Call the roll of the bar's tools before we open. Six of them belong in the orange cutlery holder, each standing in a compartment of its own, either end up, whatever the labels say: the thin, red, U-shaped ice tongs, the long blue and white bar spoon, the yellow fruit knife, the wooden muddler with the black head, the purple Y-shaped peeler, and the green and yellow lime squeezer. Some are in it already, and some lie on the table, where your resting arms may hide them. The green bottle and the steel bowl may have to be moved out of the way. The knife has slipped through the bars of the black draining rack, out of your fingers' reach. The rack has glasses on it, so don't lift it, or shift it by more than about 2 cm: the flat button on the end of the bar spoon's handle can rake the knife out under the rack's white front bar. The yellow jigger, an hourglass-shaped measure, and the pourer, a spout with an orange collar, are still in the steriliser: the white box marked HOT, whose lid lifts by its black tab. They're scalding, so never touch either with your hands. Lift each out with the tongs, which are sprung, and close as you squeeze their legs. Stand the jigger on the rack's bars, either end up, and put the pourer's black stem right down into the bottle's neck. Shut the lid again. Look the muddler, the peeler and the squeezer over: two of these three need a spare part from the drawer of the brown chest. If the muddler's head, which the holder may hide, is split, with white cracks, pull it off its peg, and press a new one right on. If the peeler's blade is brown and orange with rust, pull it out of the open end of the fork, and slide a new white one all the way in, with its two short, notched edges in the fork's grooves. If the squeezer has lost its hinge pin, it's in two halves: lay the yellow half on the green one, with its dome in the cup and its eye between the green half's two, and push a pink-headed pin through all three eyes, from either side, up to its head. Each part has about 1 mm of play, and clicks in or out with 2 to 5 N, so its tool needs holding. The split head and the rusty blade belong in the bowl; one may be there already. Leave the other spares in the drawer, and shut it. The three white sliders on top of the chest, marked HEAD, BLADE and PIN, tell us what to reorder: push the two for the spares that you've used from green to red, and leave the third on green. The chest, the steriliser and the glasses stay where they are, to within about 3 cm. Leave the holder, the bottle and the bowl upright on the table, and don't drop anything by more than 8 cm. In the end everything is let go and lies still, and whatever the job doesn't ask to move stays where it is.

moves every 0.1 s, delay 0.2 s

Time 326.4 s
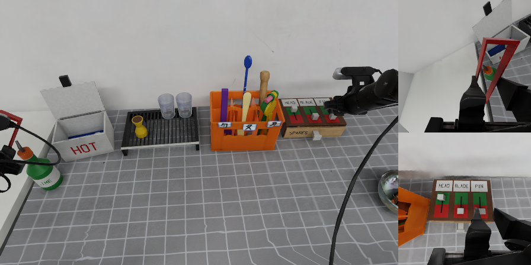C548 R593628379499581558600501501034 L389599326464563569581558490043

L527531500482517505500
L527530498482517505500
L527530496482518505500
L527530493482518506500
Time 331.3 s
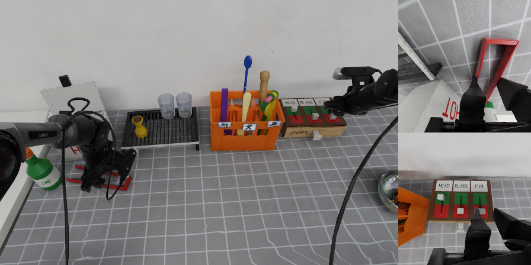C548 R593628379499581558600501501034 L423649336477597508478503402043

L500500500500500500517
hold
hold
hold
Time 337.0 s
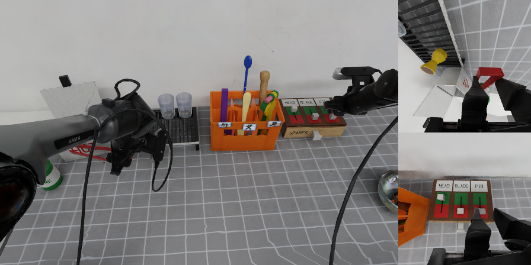C548 R593628379499581558600501501034 L441627342458587526485522404039

L524453519520494484500
L525455519519494483500
L527457521519493483500
L528458523519493482500
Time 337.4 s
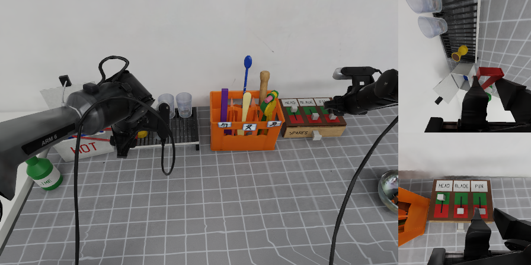C548 R593628379499581558600501501034 L447612347467585541496542409039

L529460524518493482500
L529461524518493481500
L530463525518492481500
L530465526517492480500
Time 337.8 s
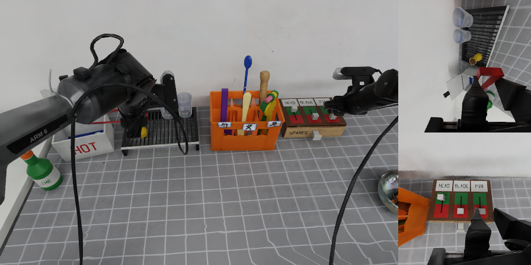C548 R593628379499581558600501501034 L455601354476581554512557419039

L531467526516492480500
L530468525515492480500
L530468523514493479500
L530466522514494479500
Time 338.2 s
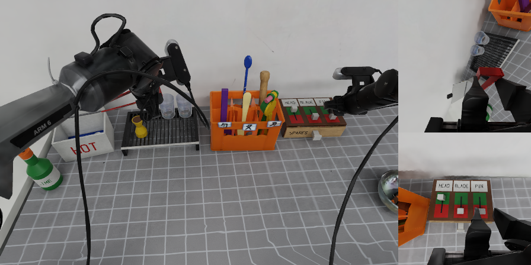C548 R593628379499581558600501501034 L464591362485575565532566432039

L529464521514494478500
L530464519513494477500
L530464517513495477500
L530464516512495477500
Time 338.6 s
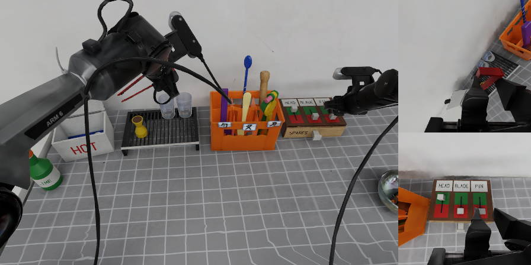C548 R593628379499581558600501501034 L473582368494567574551566444039

L530463515512496476500
L529461514512497476500
L529461511511497475500
L529462509510498475500
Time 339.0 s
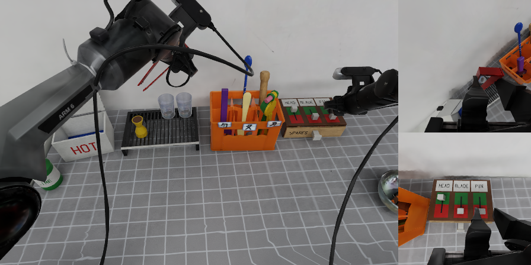C548 R593628379499581558600501501034 L481572374502559581569558456039

L529465507509498474500
L530468507508498474500
L532476509506498474500
L533483510505498474500
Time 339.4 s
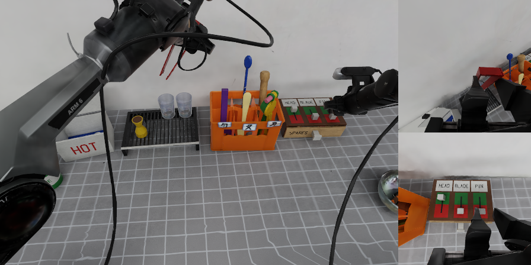C548 R593628379499581558600501501034 L489563377511550586583542465039

L534499511502498475500
L534511511499497477500
L526509509499498483500
L520511507499499488500
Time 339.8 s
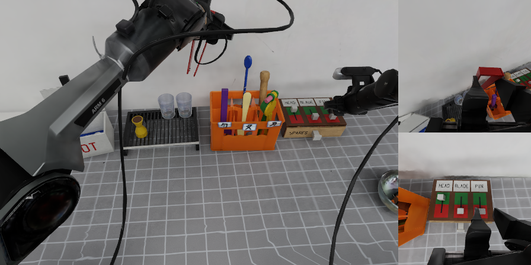C548 R593628379499581558600501501034 L499563380518545587593521470039

L514509506500500492500
L512507505500500493500
L511507504500501494500
L511506503500501495500
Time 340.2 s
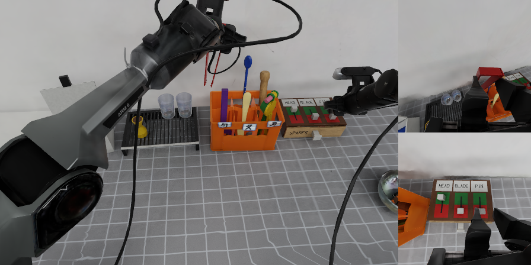C548 R593628379499581558600501501034 L505571382520547586596509473039

L510502503501501495500
L508501502501501496500
L508499501501501496500
L507499501501501496500
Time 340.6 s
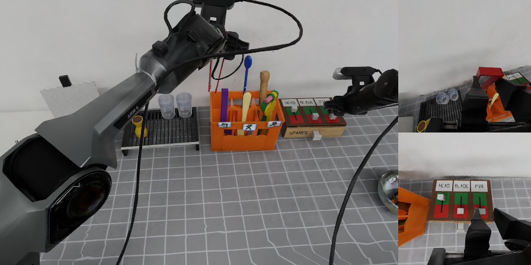C548 R593628379499581558600501501034 L507575383520549584596506474039

L507500501501501496500
L507500502501501496500
L506498501501501497500
L505496501502502497500
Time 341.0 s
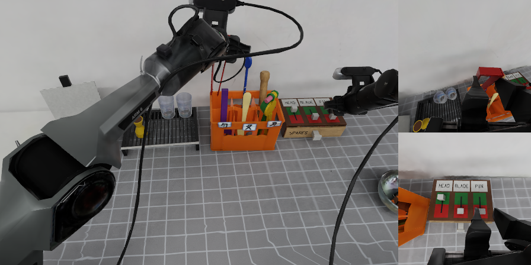C548 R593628379499581558600501501034 L508578383520551584597504474039

L505493500502502497500
L504492500502502497500
L504492500502501497500
L504492500503501497500
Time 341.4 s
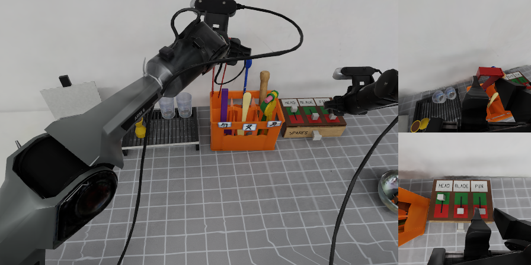C548 R593628379499581558600501501034 L508579383521551583597503474039

L503492500502501498500
L502493500
L500494500
L500495500
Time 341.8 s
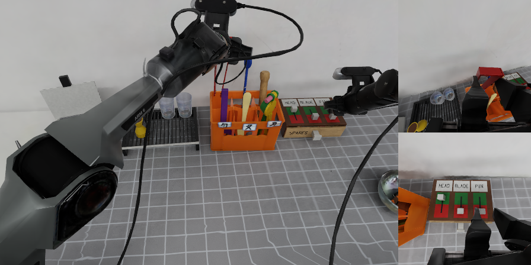C548 R593628379499581558600501501034 L509579383522550584596502474039

L500496500
L500497500
L500497500
hold
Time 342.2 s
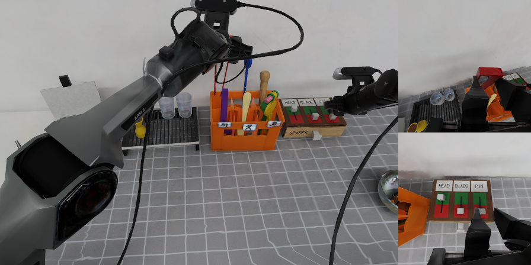C548 R593628379499581558600501501034 L509578383522550584596502473039

hold
hold
hold
hold
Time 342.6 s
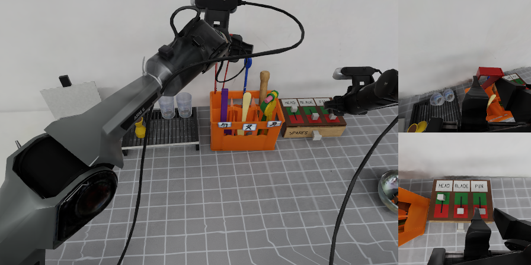C548 R593628379499581558600501501034 L509577383523549584596501473039

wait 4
L500501500501496499500
L500501500501492499500
L500500501502485498500
L499502502502481499500
L499512503501482500500
L498522503501485500500
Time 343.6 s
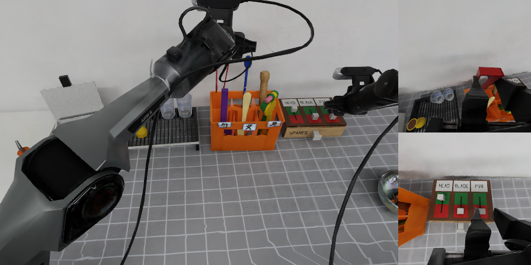C548 R593628379499581558600501501034 L510575383515547587599500483039

L498535503500490501500
L499544503500495501500
L500541503
L502542503
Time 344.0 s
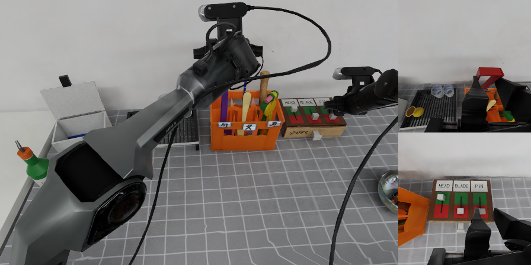C548 R593628379499581558600501501034 L510581383502546589600499497039

L503541503
L502536503
L501534505499500501500
L500534507497500501500
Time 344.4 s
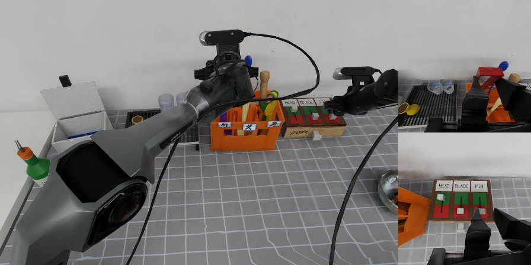C548 R593628379499581558600501501034 L510593383501546589600500499039

L500526506497500501500
L499525507496500501500
L498524509495500501500
L498519508496500501500
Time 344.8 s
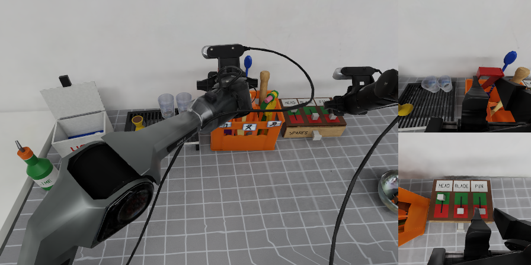C548 R593628379499581558600501501034 L511601384501548588600500499039

L498517508495501501500
L498516508495500501500
L498515508495500501500
L497515507496500501500
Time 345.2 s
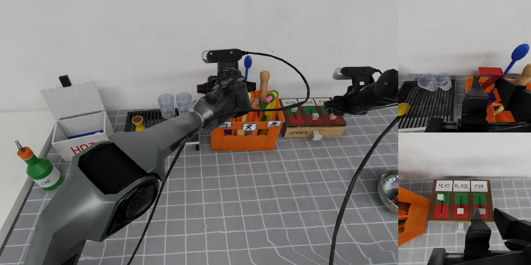C548 R593628379499581558600501501034 L511606386501552586600500499039

L496516506496499502500
L495515506496499502500
L495515506495499502500
L495514505495499502500
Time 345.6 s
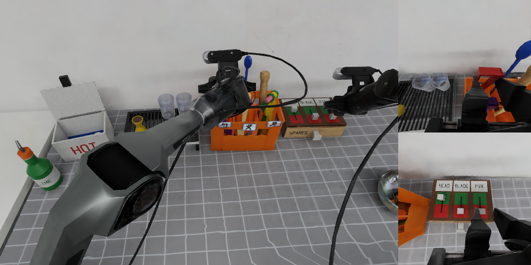C548 R593628379499581558600501501034 L512609388502555584600499498039

L495511504497499502500
L494509502
L495508502
L495507502
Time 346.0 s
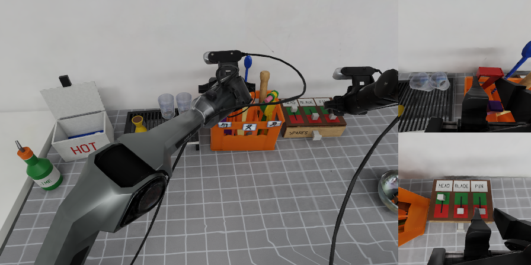C548 R593628379499581558600501501034 L512611389502558582600500497039

L495507502
L495506502
L496505501
L498503500
L499502500
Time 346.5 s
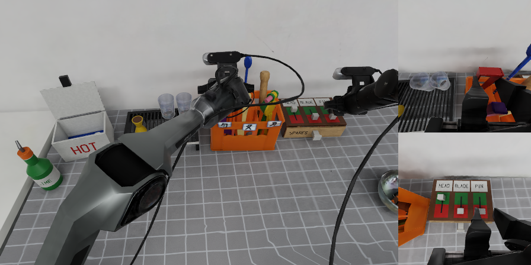C548 R593628379499581558600501501034 L511612389501558581600501498039

hold
hold
L500500500500500500520
L500500500500500500520
L500500500500500500510
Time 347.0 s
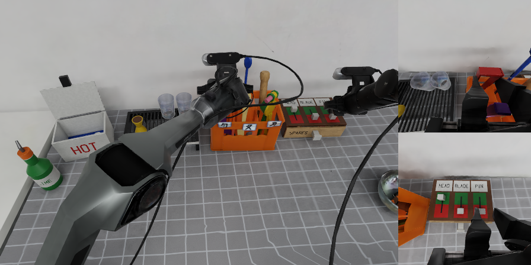C548 R593628379499581558600501501034 L510613389501558581600501498043

hold
hold
hold
hold
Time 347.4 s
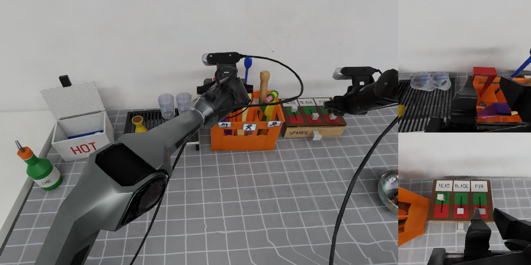C548 R593628379499581558600501501034 L510613389501558581600501498058

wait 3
L501495494
L502490488
L500477479
L498464473501500499500
L489457483502500497500
L478456496502499497500
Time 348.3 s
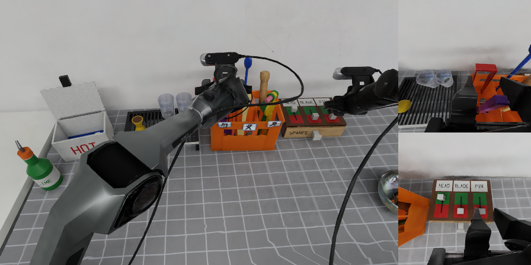C548 R593628379499581558600501501034 L509610386499559581600502499058

L466458510503498497500
L455460519503497497500
L451460521504496496500
L452456520505497495500
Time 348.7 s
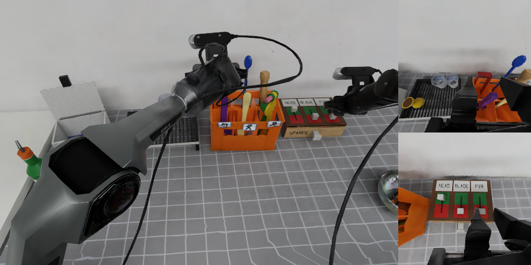C548 R593628379499581558600501501034 L502596385500557582600499501058

L455452518506498495486
L456450516507499496486
L456450513508500496494
L455450510509500497500
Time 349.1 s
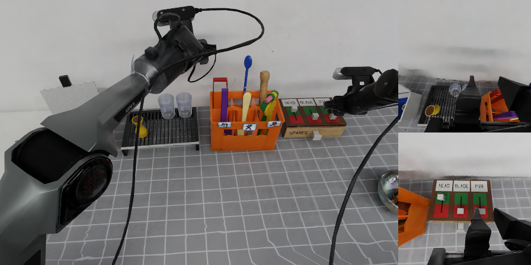C548 R593628379499581558600501501034 L484585392496554584600495507048

L459457507508500498500
L462464504507500499500
L466469503506500499500
L465478502504499499500
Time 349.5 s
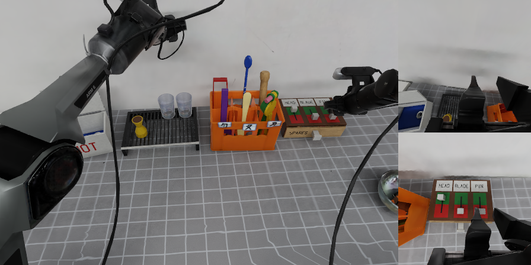C548 R593628379499581558600501501034 L467572396495549587599493510045

L462487501502499500500
L461492500501499501500
L462499500499499501500
L463504499498499502500
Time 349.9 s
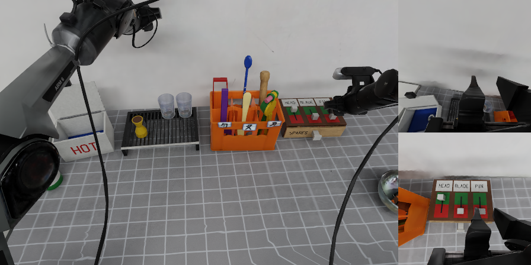C548 R593628379499581558600501501034 L454567396492547588599493513045

L464508499497500502500
L465512497496500502500
L466514495496499501500
L470513495496499501500
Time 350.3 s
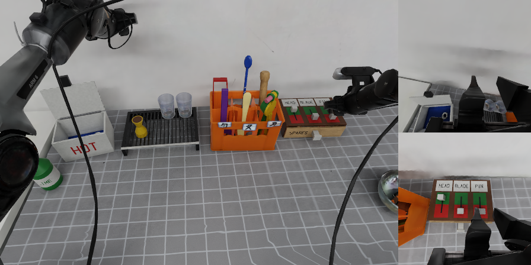C548 R593628379499581558600501501034 L439570396488552585599496516045

L471514493497499501500
L470515492496500500500
L469516491496499500500
L468515489496499500500
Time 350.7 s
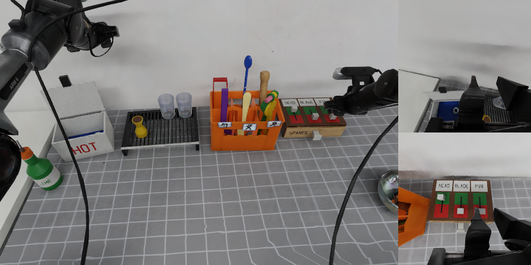C548 R593628379499581558600501501034 L427577393484558580598500520045

L469515487496499500500
L469515487497499500500
L481507492
L485506493500500499500
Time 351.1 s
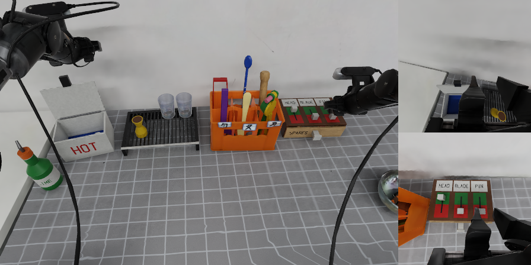C548 R593628379499581558600501501034 L415585388482564574597502522045

L485504493500500499500
L486505492500500499500
L486504493500500499500
L489502495500500499500
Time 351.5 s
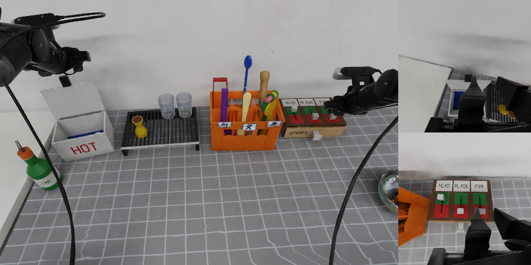C548 R593628379499581558600501501034 L408590385481568571597502524045

L492500497
L495499498501500500500
L495499498
L496498498
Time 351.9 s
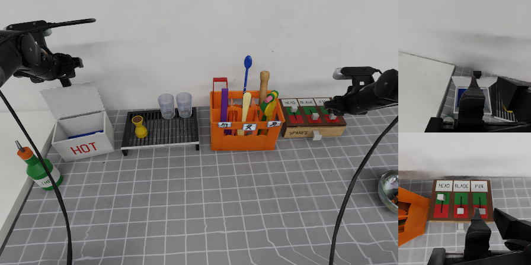C548 R593628379499581558600501501034 L404593382481570569597502525045

L495498498502500500500
L495497498
L497496500
L499495501
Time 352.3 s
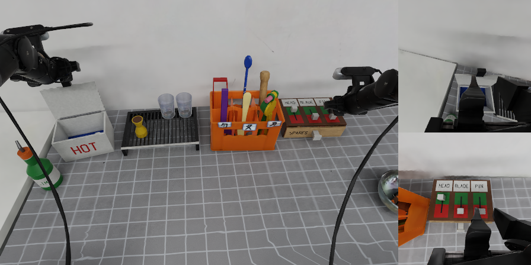C548 R593628379499581558600501501034 L402594380480571568597503526045

L501494502
L502493503
L502493503
L502493503
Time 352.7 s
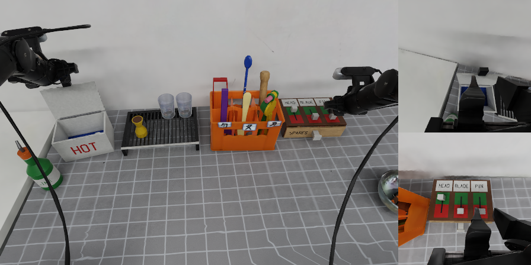C548 R593628379499581558600501501034 L401595380480571568597503526045

L502494503
L501496502
L500498501
hold
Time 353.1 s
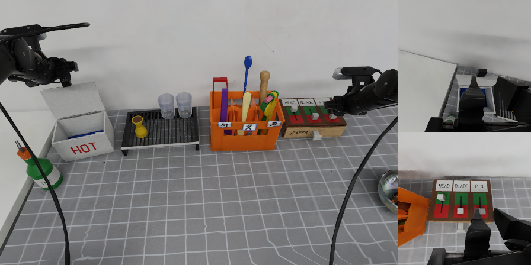C548 R593628379499581558600501501034 L401594381480569569597502525045

hold
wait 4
L499504505499499499500
L497509511
L498510509
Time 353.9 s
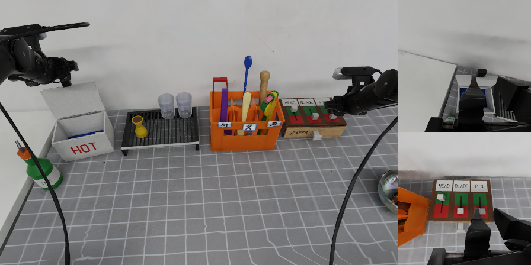C548 R593628379499581558600501501034 L401593381481569570597502525045

L498515509
L497515509
L497514510
L497513509
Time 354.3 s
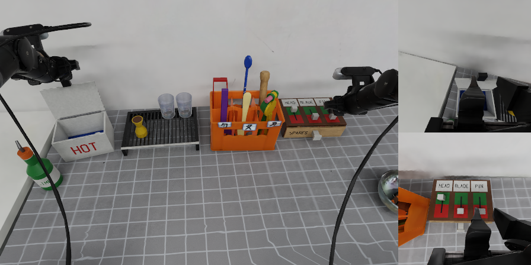C548 R593628379499581558600501501034 L401595384480569570597502525045

L498511509
L499509507
L499509507
L499509507
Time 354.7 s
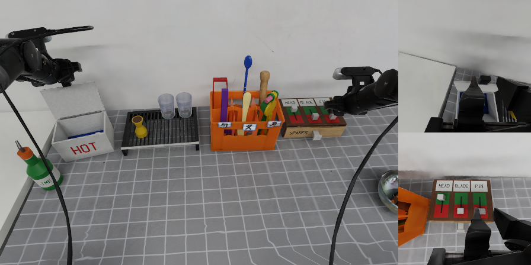C548 R593628379499581558600501501034 L400598386480570569597502525045

L498509507
L499507505
L499506503
L500504502
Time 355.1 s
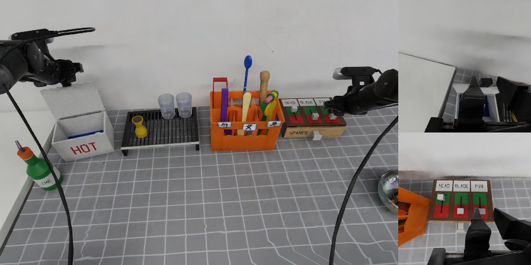C548 R593628379499581558600501501034 L400599388481570569597502525045

L500504501
L500505502
L500504502
L500504501
L500503500
hold
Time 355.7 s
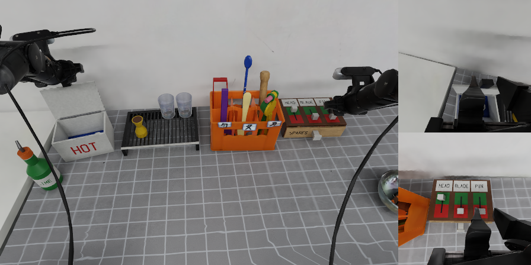C548 R593628379499581558600501501034 L400600388481570569597502525045

hold
L500501500500500500473
L500501500500500500473
L500501500500500500486
